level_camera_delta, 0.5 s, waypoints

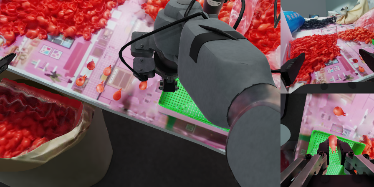R 61 883 362, 1 99 10, 2 -10 99, 17. L -308 780 426, 62 26 74, 77 -3 -64, 100. Camera 959, 0 93 36, 100 0 0

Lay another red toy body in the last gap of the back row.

R422510533493452502494
